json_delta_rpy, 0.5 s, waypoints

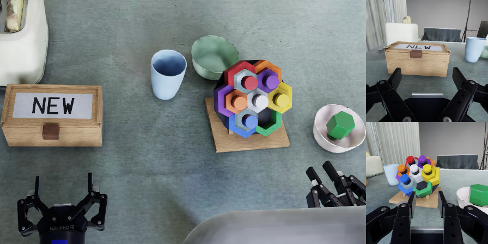R 329 -229 96, 96 29 -2, 29 -96 -4, 38. L 351 255 80, 100 -1 -1, -1 -100 5, 88. Camera -24 178 845, 53 -17 -83, -11 -99 13

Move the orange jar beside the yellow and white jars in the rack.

{"right": {"position": {"x": 51.9, "y": 14.3, "z": 40.0}, "rotation": {"roll": -13.5, "pitch": -1.1, "yaw": 16.3}, "grip": 0.37}}
